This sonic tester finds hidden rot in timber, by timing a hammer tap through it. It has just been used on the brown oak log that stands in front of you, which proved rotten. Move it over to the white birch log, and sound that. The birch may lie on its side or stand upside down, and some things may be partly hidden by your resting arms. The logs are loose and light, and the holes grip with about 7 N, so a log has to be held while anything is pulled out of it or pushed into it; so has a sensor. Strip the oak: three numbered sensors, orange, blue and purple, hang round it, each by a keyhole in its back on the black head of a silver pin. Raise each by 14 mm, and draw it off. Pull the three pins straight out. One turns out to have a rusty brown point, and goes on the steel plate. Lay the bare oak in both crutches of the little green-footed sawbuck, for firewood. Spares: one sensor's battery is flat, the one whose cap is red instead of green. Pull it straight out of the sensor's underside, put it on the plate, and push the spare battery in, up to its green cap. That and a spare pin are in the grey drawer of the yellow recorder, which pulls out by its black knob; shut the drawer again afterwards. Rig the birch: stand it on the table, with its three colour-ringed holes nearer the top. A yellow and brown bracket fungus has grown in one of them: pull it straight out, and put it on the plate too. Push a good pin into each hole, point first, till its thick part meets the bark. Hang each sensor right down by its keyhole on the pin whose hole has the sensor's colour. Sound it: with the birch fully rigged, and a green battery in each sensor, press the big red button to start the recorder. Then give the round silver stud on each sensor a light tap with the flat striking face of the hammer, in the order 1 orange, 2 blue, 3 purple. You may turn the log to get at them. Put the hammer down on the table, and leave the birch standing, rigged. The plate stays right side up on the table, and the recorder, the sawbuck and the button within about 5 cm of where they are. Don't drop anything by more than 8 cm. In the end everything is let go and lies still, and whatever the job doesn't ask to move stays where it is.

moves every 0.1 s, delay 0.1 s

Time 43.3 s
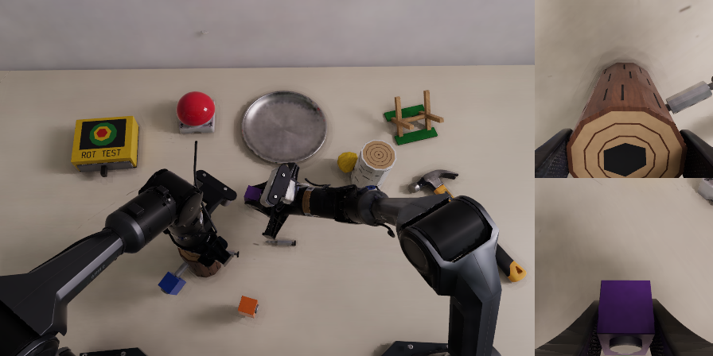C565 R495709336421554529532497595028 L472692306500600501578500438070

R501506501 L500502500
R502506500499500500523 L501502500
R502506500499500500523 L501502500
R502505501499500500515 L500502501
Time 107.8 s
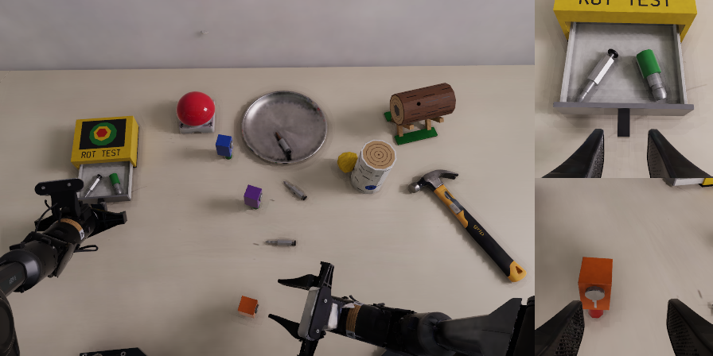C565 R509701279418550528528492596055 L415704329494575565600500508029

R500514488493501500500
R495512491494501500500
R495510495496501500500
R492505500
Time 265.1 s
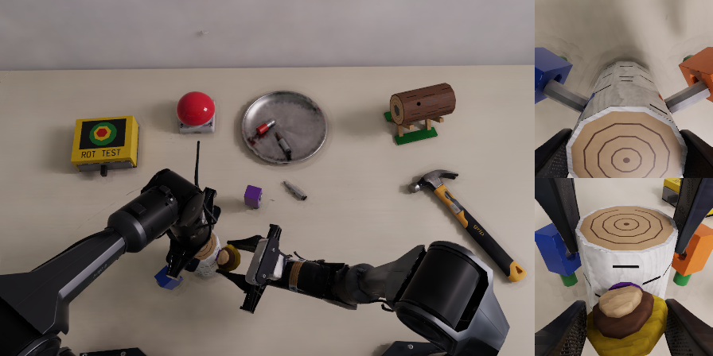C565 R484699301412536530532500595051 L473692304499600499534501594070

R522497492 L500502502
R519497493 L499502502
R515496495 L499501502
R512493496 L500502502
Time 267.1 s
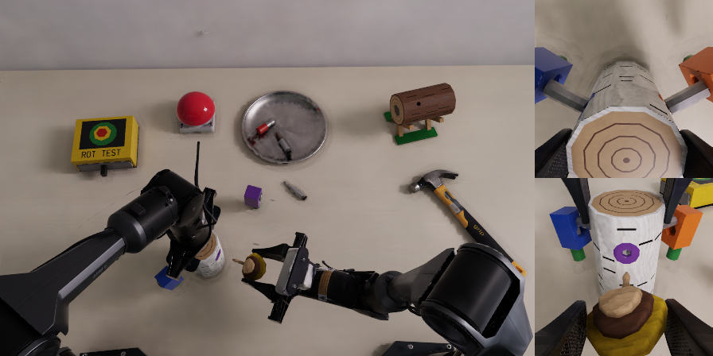C565 R496698296412536529532501595051 L473692304499600499533501594070

L500502502
L500501502
R506498514498503500490 L500501502
R512496528497506500490 L500502502
R511497526497506499490 L500502502
R513499527496506498490 L500501502
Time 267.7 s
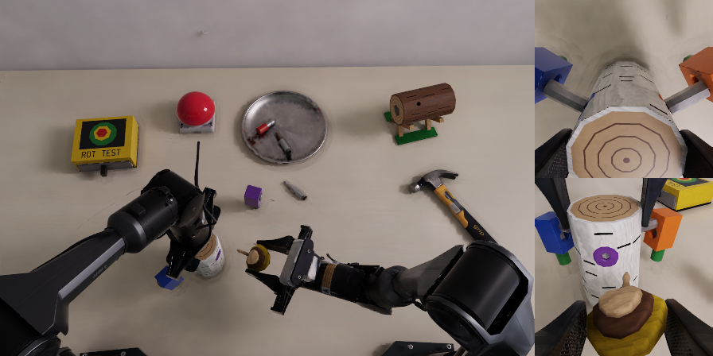C565 R499697303413536534537502593051 L473692304499600499533501594070

R517499531496507498490 L500501502
R522499537495509497490 L499502502
R515499527496507498490 L500501502
R517500526496507497490 L500501502
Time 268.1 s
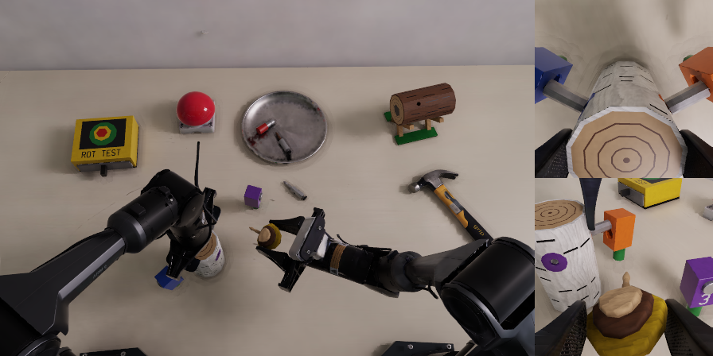C565 R504696313417538540545505589051 L473692304499600499533501594070

R522499529497508497490 L500502502
R527498534497509496490 L500502502
R519499525497507497490 L500502502
R517501527497506497490 L500501502
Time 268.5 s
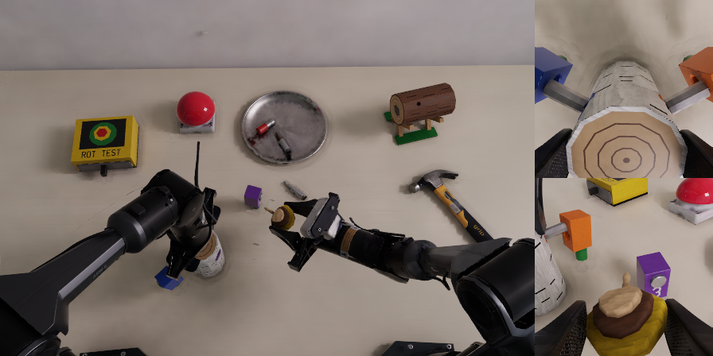C565 R511695322421541546553506585051 L473692304499600500533501594070

R518501533498507497490 L500501502
R519501536498507496490 L500502502
R512505539497506496490 L500502502
R505510542497505497490 L500501502
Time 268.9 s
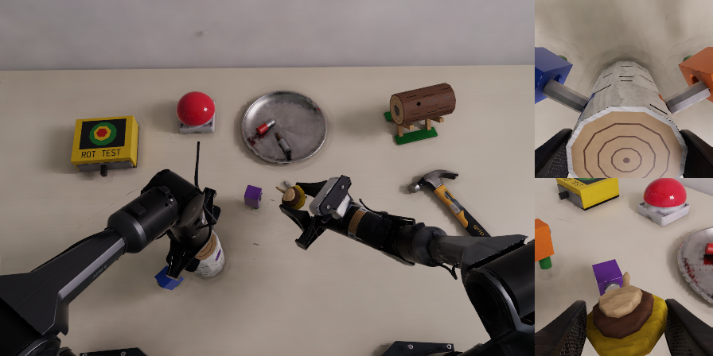C565 R516693332425542551558505581051 L473692304499600500533501594070

R501512545497504497490 L500502502
R501511531497503497490 L500501502
R502512531497503497490 L500501502
R501514535497503497490 L499502502
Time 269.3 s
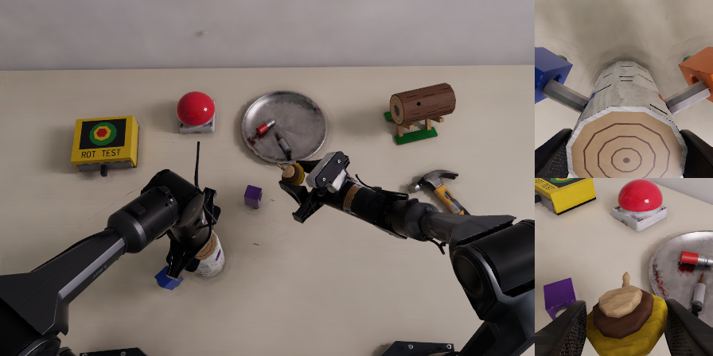C565 R515694344427543553561505579050 L473692304499600500533501594070

R502515543497504497490 L499502502
R503513532498503498490 L500501502
R504514533498504497490 L500501501
R505515537498504497490 L500502502
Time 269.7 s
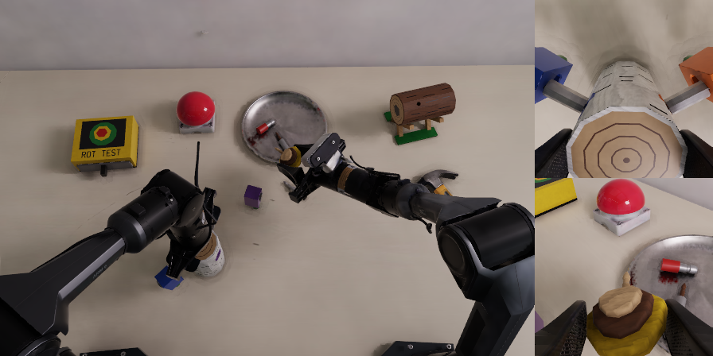C565 R515697355429544555562505578050 L473692304499600500533501594070

R506516544498505497490 L500502502
R506514532498504497490 L500502502
R508515532498504497490 L500501502
R509516536498505497490 L500501502
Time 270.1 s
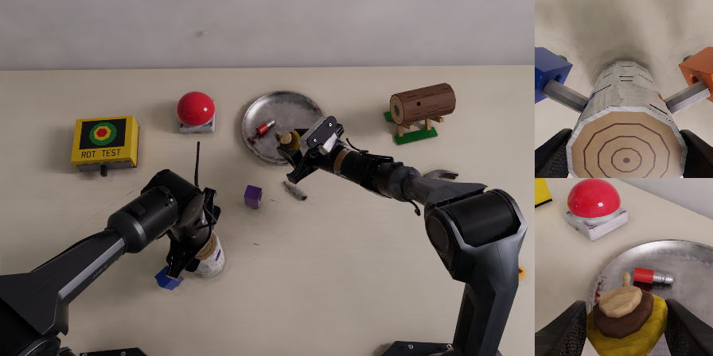C565 R515700366431545557565503576050 L473692304499600500533501594070

R511518543499506497490 L500501502
R510515532499505497490 L500502502
R511517531499505497490 L500501502
R512518535499505497490 L500501502
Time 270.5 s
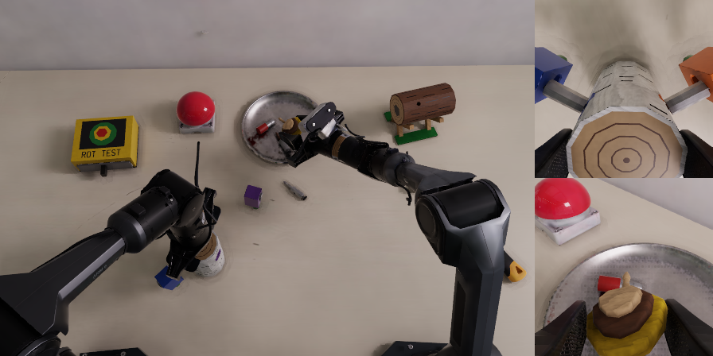C565 R517703377434545560568502574050 L473692304499600500533501594070

R514520539499506497490 L500502502
R514524534499506497490 L500501502
R513528527499506497490 L500501501
R509528516498504498490 L500502501
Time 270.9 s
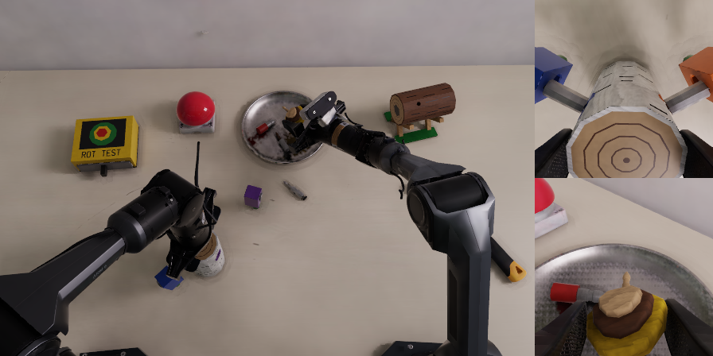C565 R519709388437546563571501571050 L473692304499600500533501594070

R507525509498503498490 L500502502
R506516506499503499490 L500501502
R505509506 L500501502
R504504505 L500501501
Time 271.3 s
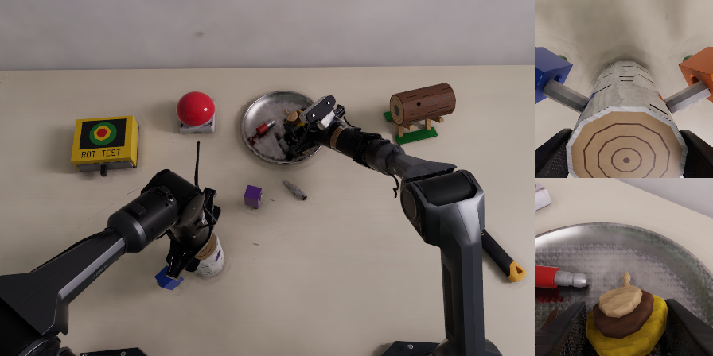C565 R520715389438547563572501570050 L473692304499600500533501594070

R504503505 L500501501
R504503504500501499522 L500501502
R503503504500501499522 L500502502
R503503503499501499514 L500501502
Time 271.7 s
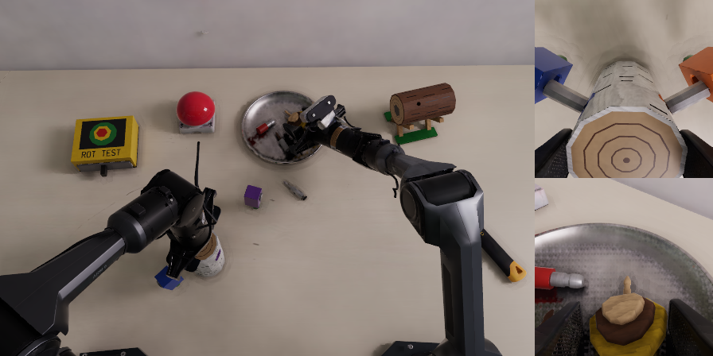C565 R520715390439547564572500569070 L473692304499600500533501594070

R503503502 L500501501
R502503501 L500501502
R502503500 L500502502
R501502500 L500501502
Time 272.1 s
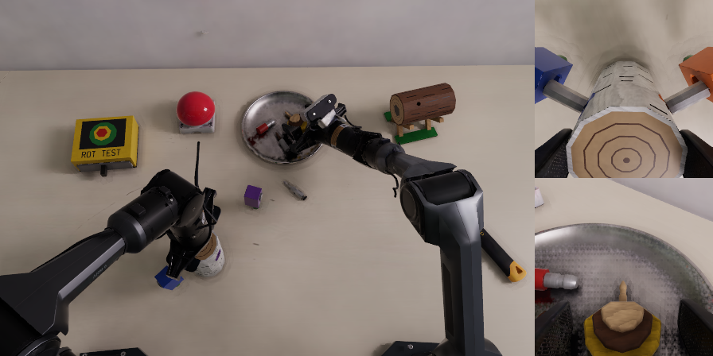C565 R521715390439548564572500569071 L473692304499600500533501594070

R501501499 L500501501
R500499499 L500501501
R504487494 L500501502
R507476488 L500502502
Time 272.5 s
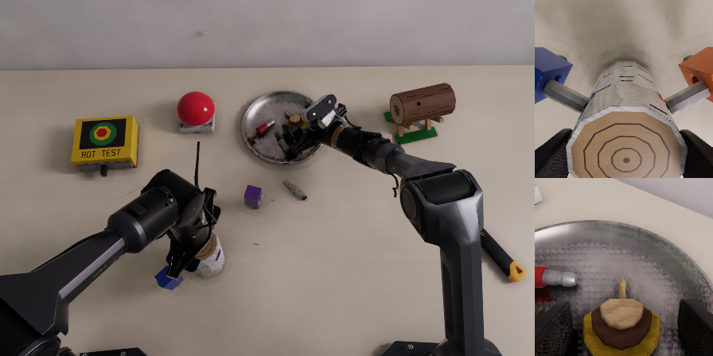C565 R521715390440548563572500569071 L473692304499600500533501594070

R509472477500500500460 L500501502
R509471468501499501460 L500501501
R508477466500499501474 L500501501
R507481463501499502493 L500501502
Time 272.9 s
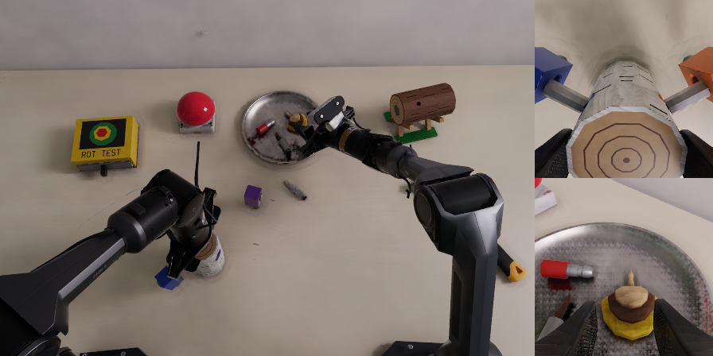C565 R525708381440550562573501569032 L473692304499600500533501594070

R506483461 L500502502
R506485458503499502500 L500502502
R504487471503500502500 L500501501
R503493472503499502500 L500501502
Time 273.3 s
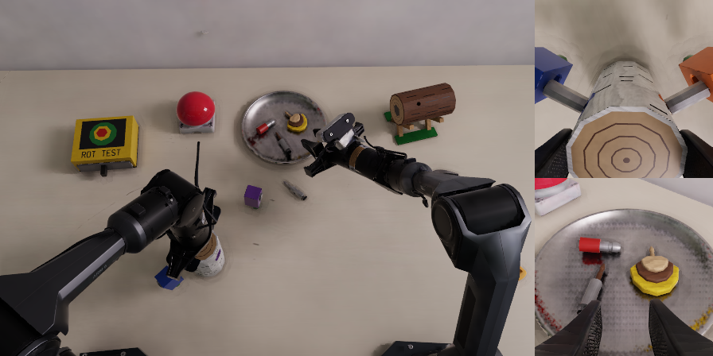C565 R528706370440551562572501569031 L473692304499600500533501594070

R503498468503497502500 L500501502
R503501461503496502500 L500502502
R503504459503496503500 L500501501
R502505459504496504500
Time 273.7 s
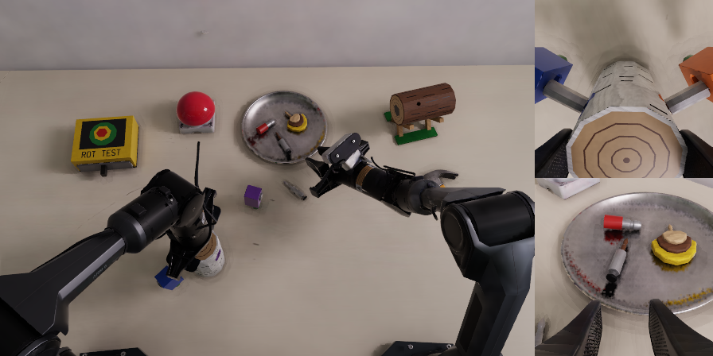C565 R530708357438550560570502571031 L473692304499600500533501594070

R502506460505495504500 L500502502
R501501473505496503500 L500501502
R502500473505498503500 L500501501
R504501471504499503500 L500502501
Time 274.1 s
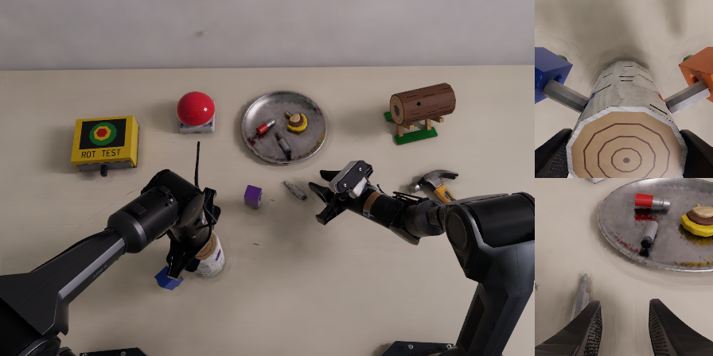C565 R531711345434547558567502575031 L473692304499600500533501594070

R505502470504499503500 L500501502
R504501474504499503500 L500501502
R502499484503500502500 L500501502
R497501490503500502500 L500501502
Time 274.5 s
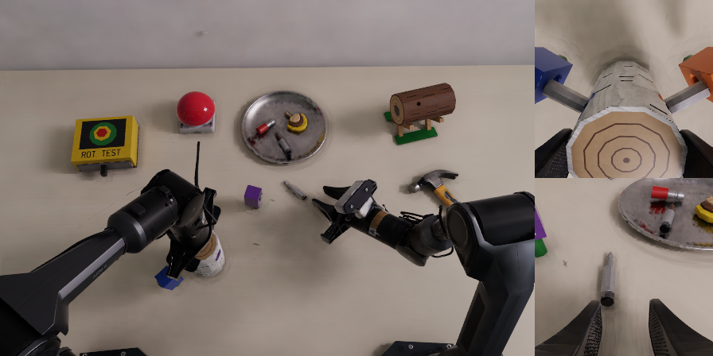C565 R532712337432544558566501575031 L473692304499600500533501594070

R494504494503500502500 L500501502
R491504497 L500501501
R491503500 L500501501
R492502502 L500501502
